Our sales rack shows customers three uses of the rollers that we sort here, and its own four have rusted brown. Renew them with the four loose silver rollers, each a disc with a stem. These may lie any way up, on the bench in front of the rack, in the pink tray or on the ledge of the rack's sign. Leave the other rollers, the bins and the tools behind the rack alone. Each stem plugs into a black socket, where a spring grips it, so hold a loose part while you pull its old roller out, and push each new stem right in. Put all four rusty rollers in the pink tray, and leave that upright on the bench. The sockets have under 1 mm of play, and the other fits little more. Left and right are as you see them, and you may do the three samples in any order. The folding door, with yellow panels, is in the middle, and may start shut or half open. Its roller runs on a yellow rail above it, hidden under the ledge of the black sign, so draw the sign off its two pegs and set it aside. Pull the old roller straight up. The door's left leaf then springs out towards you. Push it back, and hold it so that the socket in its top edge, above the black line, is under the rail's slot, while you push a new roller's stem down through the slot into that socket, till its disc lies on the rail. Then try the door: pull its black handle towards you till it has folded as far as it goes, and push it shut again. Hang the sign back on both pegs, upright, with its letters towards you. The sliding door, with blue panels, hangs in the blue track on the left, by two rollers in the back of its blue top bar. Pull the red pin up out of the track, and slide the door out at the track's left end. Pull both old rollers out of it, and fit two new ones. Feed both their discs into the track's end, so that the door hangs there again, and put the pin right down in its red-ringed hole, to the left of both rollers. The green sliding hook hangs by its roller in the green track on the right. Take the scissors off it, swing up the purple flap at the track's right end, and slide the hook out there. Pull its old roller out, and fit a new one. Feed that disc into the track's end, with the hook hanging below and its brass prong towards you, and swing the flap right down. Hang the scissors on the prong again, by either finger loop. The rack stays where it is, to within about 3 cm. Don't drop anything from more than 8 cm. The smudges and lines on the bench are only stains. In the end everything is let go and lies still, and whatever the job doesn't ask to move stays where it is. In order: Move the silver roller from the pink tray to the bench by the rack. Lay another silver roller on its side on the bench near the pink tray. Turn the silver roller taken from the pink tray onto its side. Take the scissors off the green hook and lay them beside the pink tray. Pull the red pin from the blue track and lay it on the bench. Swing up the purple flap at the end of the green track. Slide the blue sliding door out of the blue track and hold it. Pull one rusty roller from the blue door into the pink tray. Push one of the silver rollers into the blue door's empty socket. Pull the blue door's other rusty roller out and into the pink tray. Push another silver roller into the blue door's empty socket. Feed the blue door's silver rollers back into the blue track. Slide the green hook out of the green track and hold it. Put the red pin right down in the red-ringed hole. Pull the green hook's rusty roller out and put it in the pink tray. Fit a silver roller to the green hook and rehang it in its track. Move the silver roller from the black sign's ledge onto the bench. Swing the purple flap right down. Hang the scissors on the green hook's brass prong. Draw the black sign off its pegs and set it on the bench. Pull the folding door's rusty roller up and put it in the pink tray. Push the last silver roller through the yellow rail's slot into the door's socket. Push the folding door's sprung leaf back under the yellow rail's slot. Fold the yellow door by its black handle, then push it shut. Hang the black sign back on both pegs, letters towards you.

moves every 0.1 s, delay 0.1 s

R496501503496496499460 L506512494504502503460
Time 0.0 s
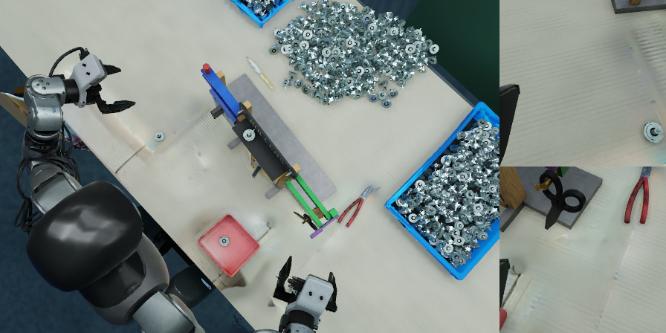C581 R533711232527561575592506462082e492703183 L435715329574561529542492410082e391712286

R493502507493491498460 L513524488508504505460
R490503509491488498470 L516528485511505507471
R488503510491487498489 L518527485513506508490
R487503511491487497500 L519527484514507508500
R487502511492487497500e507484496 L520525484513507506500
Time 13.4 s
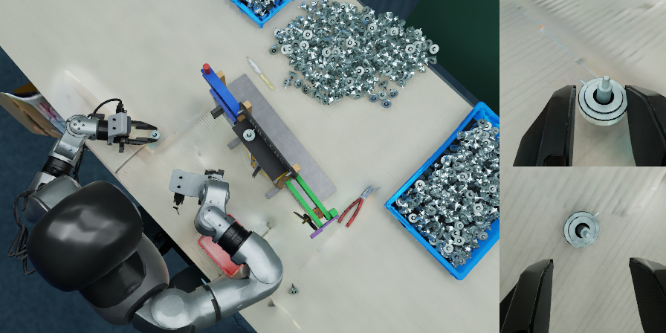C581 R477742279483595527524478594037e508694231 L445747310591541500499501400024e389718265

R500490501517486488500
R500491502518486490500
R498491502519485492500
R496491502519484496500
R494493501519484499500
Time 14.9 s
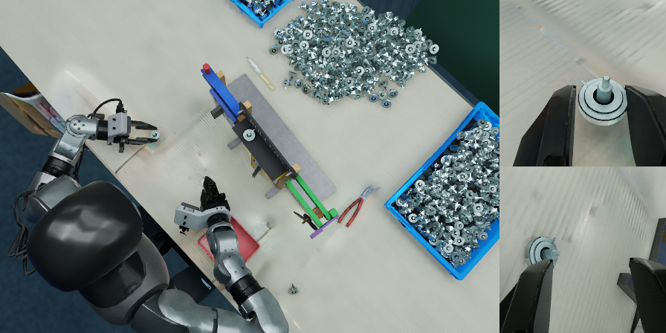C581 R476740278470556577539434564037e509697204 L445747310591541500499501400024e389718265

R499495502486528540500
R499495502486529540500
R499496502485529541500
R498496502485528541500
R498499501492525530500e481521491
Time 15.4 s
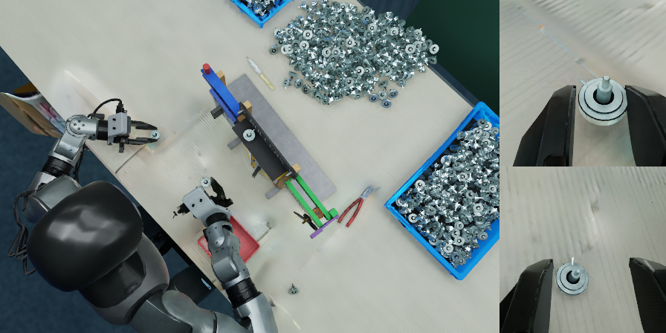C581 R475739279471556578590489542037e504704201 L445747310591541500499501400024e389718265

R498504500498522520500e477522487
R499505500501521510500
R499503501502521505500
R498503500501521502500
R497504498499520500500
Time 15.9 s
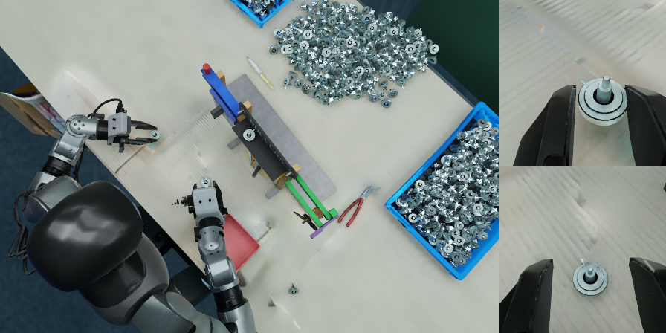C581 R475742279487553584599507511037e495712198 L445747310591541500499501400024e389718265

R496503498499513500500
R496503498498513498500
R496505497497516497500
R493503498498511499500
R495503497497512497500
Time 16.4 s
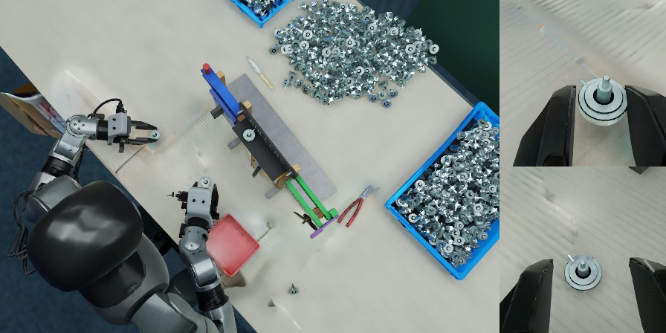C581 R476745278512556582598504482037e485718199 L445747310591541500499501400024e389718265

R496504497497515495500
R494504497497511497500
R495503497498504498500
R494500498
R493499499
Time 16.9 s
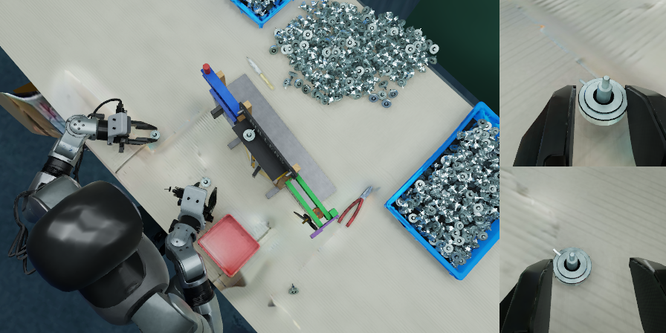C581 R477746277527558577595498468037e479721200 L445747310591541500499501400024e389718265

R492499500
R492499500
R492499500
R492499500
R493499500
R492499500
R494499499
R495499499
R495499500
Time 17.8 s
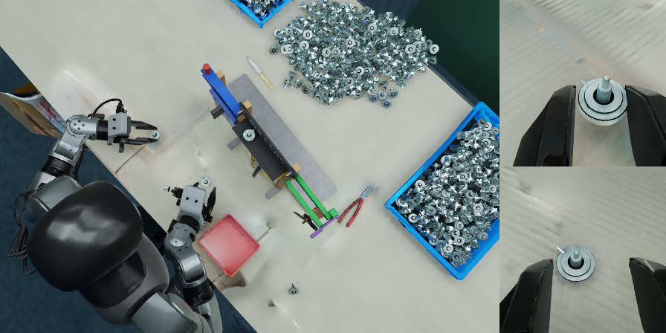C581 R476746277527558577595498468037e479721200 L445747310591541500499501400024e389718265

R495498500
R495498500
R495498500
R495498500
R495498500
R496499500
R498500500
R499500500
hold
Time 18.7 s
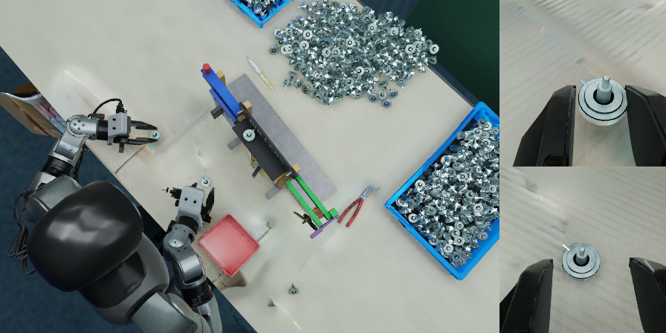C581 R475746277526558577595499469037e479721200 L445747310591541500499501400024e389718265

R499506504
R499510506
R499513507
R499511507
R500509506
R500507505
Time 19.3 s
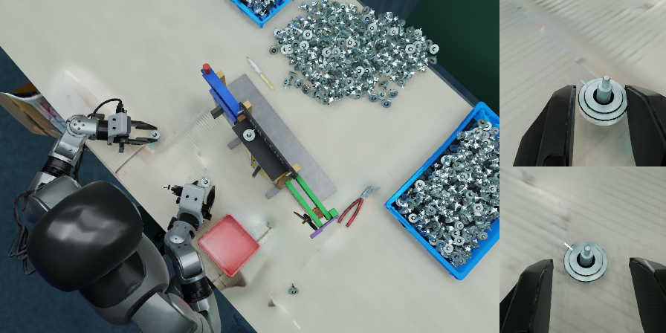C581 R475751279526558577595499469037e478721202 L445747310591541500499501400024e389718265

R500505505
R501505506
R501505506
R501504505
R500503503
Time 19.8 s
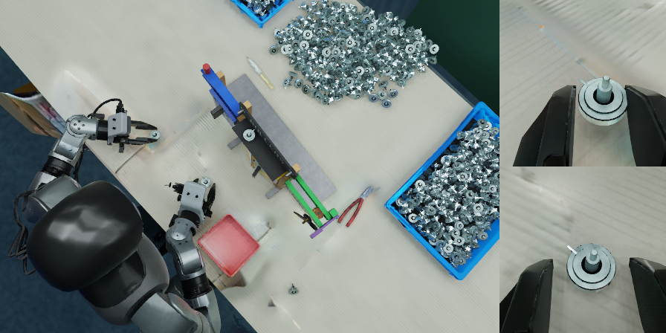C581 R475753281526557578595499469037e478722203 L445747310591541500499501400024e389718265

R500503501
R500503500499499500462
R500503499499499500462
R500503499499499500477
R500503499499499500477
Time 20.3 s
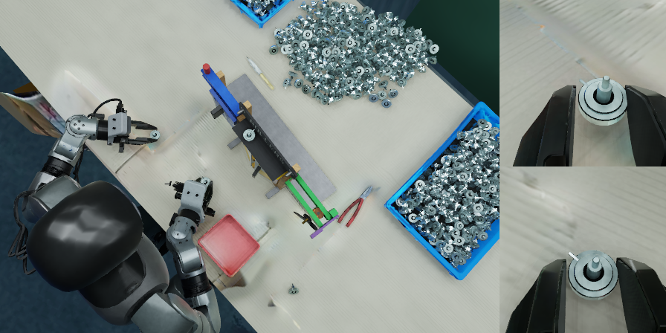C581 R475753282526557578595500469024e478722203 L445747310591541500499501400024e389718265

R500503499499499500477
R501503499
R501503499
R500503499
R501503499
R501503498
R500503499
R500502499
R501503498
R500503499
R500502499
R501503498
R500503499
R500502499
R501503498
R500503499
R500502499
R501503498
R500503499
R500502499
R501503498
R500503499
R500503499
R501503498
R501503499
R500503499
R499492496
R499481493
R502476498500494505490
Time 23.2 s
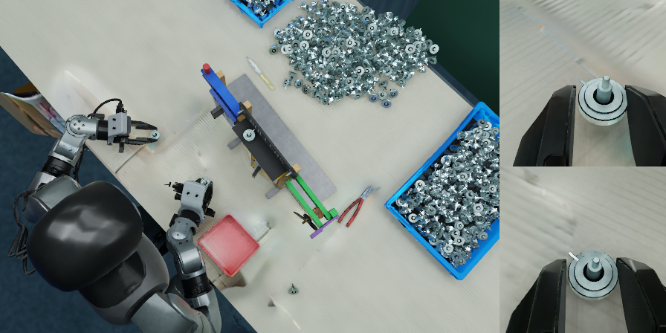C581 R475752281525557578595499470024e479721203 L445747310591541500499501400024e389718265

R505479504501488510490
R505482508500485513490
R503482510500484515490
R502482509499484516490
R502483508497484516490
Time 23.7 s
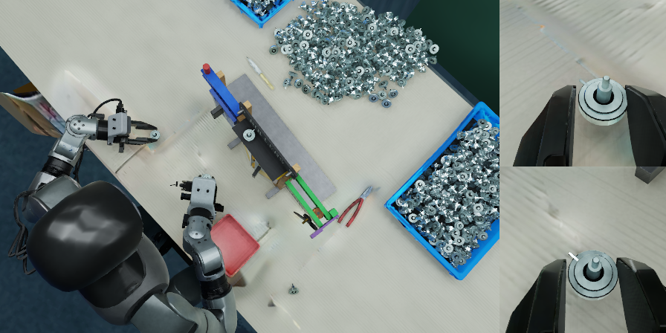C581 R476743283501559580598513489024e488718205 L445747310591541500499501400024e389718265

R501484508495485516490
R500484508494485515490
R496486506491486514490
R493488506489487513490
R494493503499478494490
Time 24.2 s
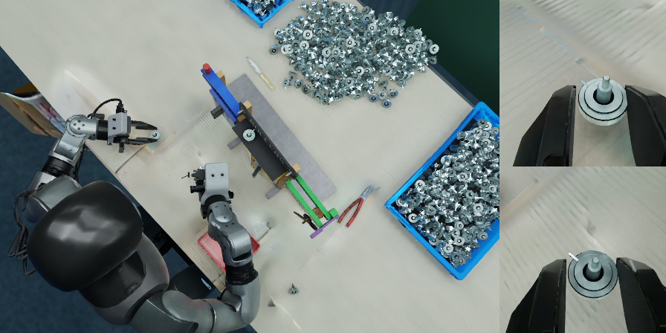C581 R475737286470564571594532510024e498712213 L445747310591541500499501400024e389718265

R498496501512469476490
R503499501521463462490
R500495504525460461490
R499495504526459460490
R498495504526459460490
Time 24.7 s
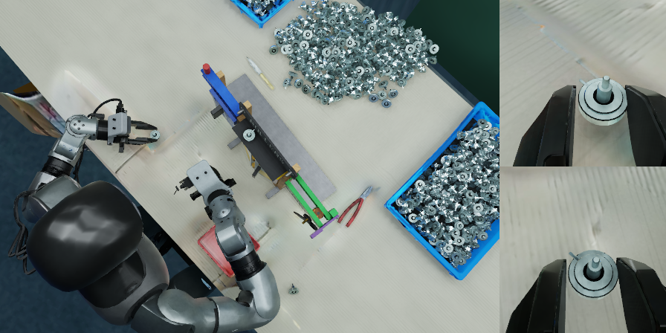C581 R474736286463566565577482562024e508701216 L445747310591541500499501400024e389718265

R498495504526458459490
R499496503525459459490
R501498503525459459490e506485502
R502498503525459458490e505487503
R504497503525459458490
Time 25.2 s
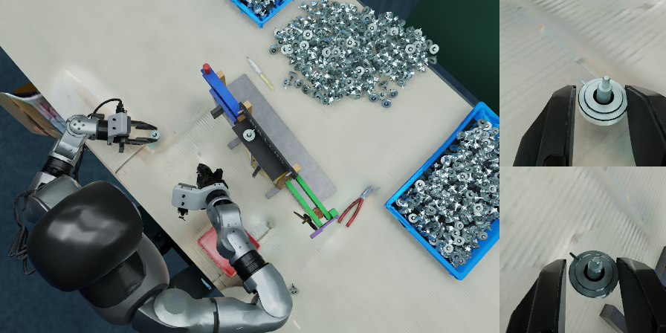C581 R472736286460565565502430571024e512692217 L445747310591541500499501400024e389718265

R506497503526460457490
R506498503526460458490
R506498504525461457490
R506498504525461457490
R507497505526461458490
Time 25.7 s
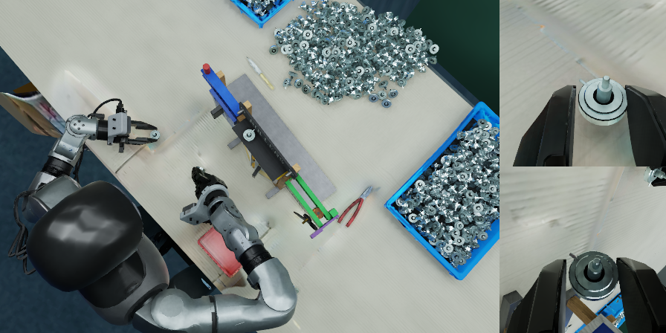C581 R472736286460566564426436519024e514686220 L445747310591541500499501400024e389718265

R507497505526461458490
R508497505526461457490
R498500506512474471490
R488503506498488484490
R485509504491502490490
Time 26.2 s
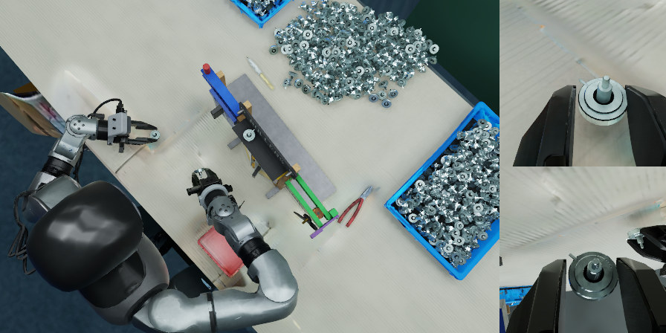C581 R471737285460569561409478466024e513682225 L445747310591541500499501400024e389718265

R489512503491510488490
R491513502494513487490
R493513501495514486490e486519520
R500506504498510491490
R500504505499509492490
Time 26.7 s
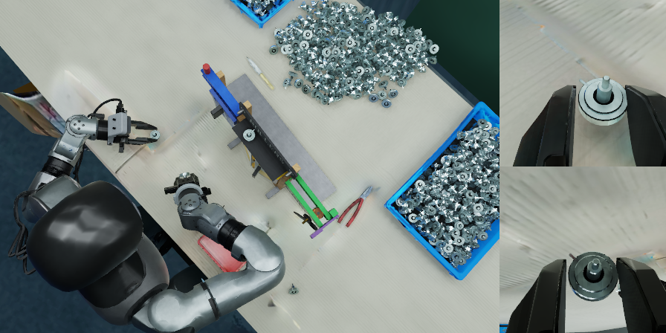C581 R462745283478582553403489477024e508687236 L445747310591541500499501400024e389718265

R502504507501510491490
R499506505500510491490
R505506506500508494490
R507506507501506497490
R508505507502504498490
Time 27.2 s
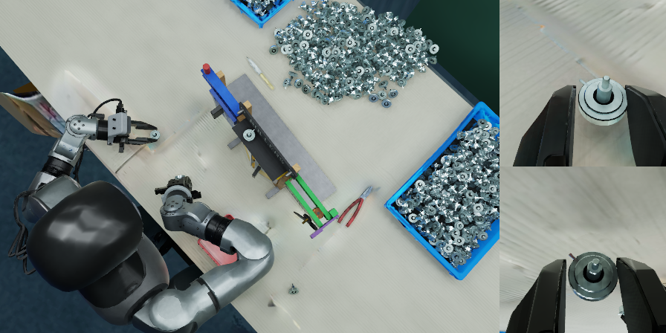C581 R460749282491585552401498486024e504693240 L445747310591541500499501400024e389718265

R506504508502503499490
R505503509502502499490
R504504508
R505502508502502499490
R505500507502502499490
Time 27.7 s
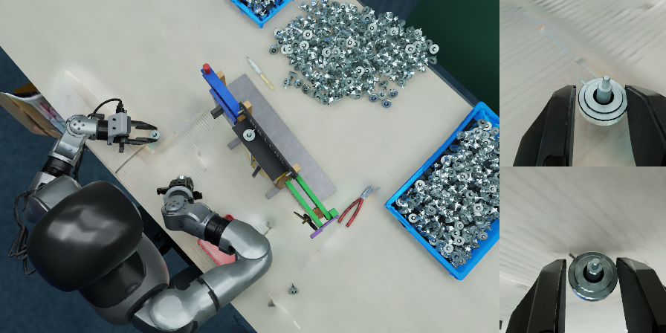C581 R460751283492584553401498487024e503695239 L445747310591541500499501400024e389718265

R506500505
R506500505501502499515
R506500505501502499515
R506500505501502499512
R505497507
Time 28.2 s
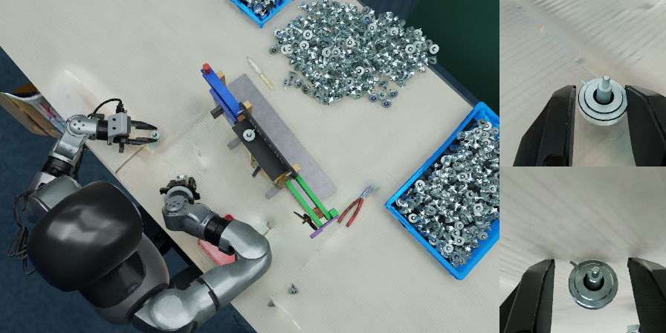C581 R460752283492585553401498487037e503695239 L445747310591541500499501400024e389718265

R505497507
R505497507
R505497507
R505496507
R505496507
R504496506
R504496506
R504496506
R504496506
R504496506
R503497505
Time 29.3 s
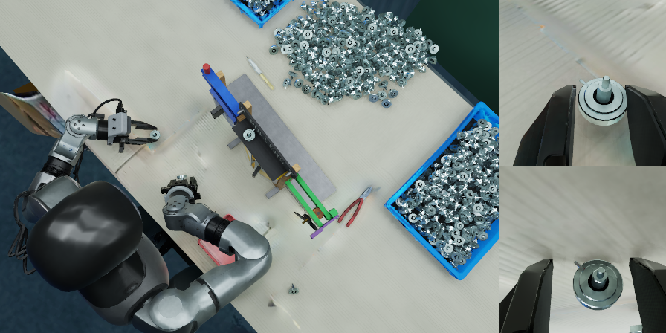C581 R461752283492584553401499488038e503695239 L445747310591541500499501400024e389718265

R502498504
R501499502
R501499502
R500499502
hold
R500499501
hold
R500498501
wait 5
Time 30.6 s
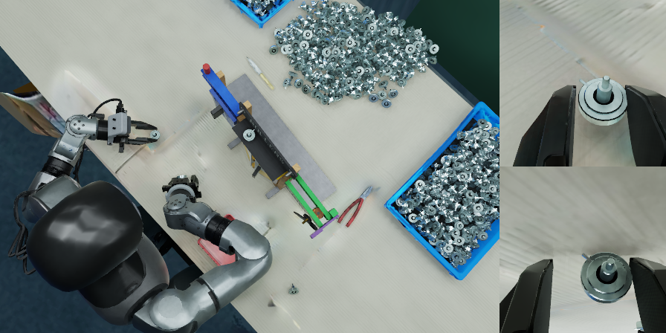C581 R461752284493584554401499489038e503695239 L445747310591541500499501400024e389718265

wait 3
R500486496 L508498496504503505490
R500471493 L516496492508506510490
R499474492 L514498491507506510490
R509480491497500502500 L516499491508504510490
R523482490495501502500 L520500491510503511490
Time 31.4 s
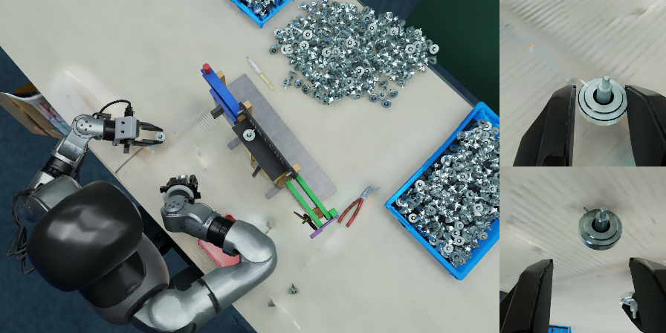C581 R463743282494584554401500489038e507689237 L449746308587549499494509401024e389718266

R523484492495501502500 L519499492510504510490
R522492492497499503500 L522500492510502510490
R528498492498499503500 L525501491510501511490
R532500494 L525501490510500511490
R531503496 L526503488509498512490
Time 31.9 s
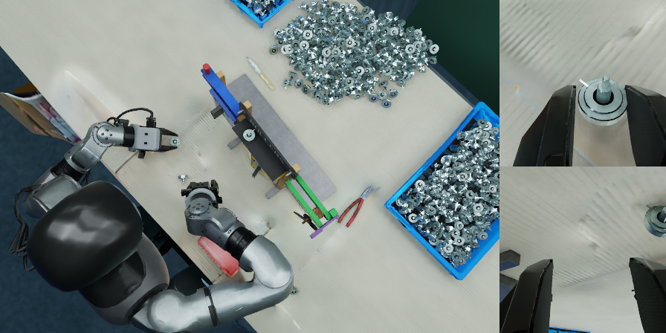C581 R477739279493586551400497491038e513681228 L460745304578562504488522403024e392719270

R535506498502498500500 L529504487509497513490
R536507498 L527503487509496512490
R535512497501499498500 L522505483505495514490
R537515498502499498500 L520507478501493515490
R536515499502500497500 L516506478499493513490
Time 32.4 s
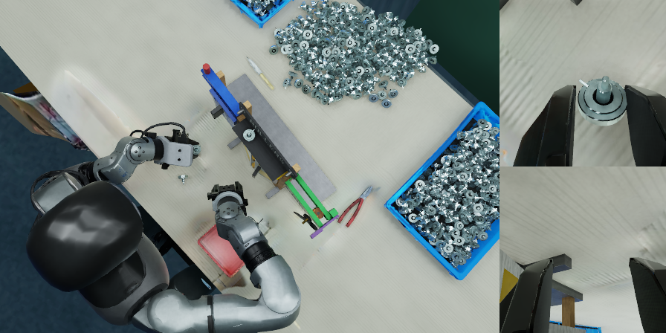C581 R490741278491584553401497488038e515678220 L472746299567573514487530406024e402723277

R532500492505503497490 L505507485509508512490
R529487484508506498490 L498506493521525511490
R522484482509506498494 L499503498523529509490e487490514
R515486485509506496500 L504499496526536507490e488488515
R517487486510509493500 L505497499532542507490
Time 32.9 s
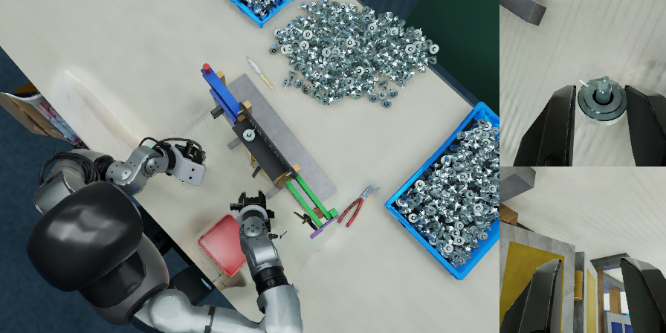C581 R504739273499579561400502496028e515675208 L474748295558580516460545420024e408719288

R519489486510511489500 L503498499537548510490
R517492488509510488500 L505497495536550509490
R510496493509522507500 L504499496536550510490
R505499496510534527500 L503500495536550510490
R502500499511542540500 L503500495536550510490
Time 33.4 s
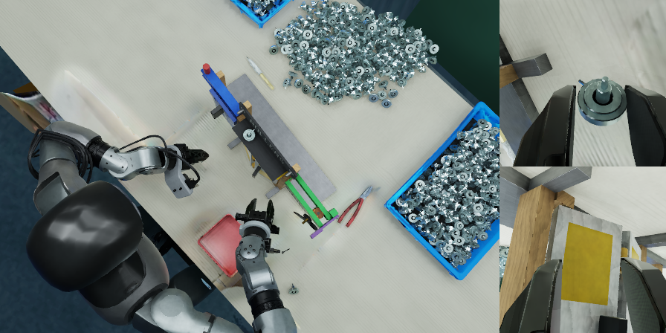C581 R509735267517571569403499524028e512675199 L475747295558580518418558506024e405706300

R504498501512544542500 L501501496536550511490
R505499500512545543500 L501502498537550511490
R504500500512545544500 L500503498537550512490
R503500500512544544500 L498503499538550512490
R504500499511544543500e496517492 L498503500538549512490
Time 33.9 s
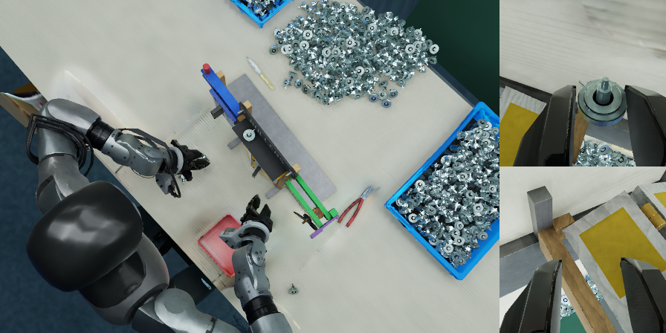C581 R509735268516569570458441568028e511680197 L476746294559579517449519584024e409696307

R504500498511544543500e495519492 L498503502538549512490
R504497501512544543500 L498503503538549512490
R505495502512544542500 L498502503538549512490e517493505
R504499499511544543500 L499501502539549511490e519492504
R504500498510544543500 L501500494521531511490
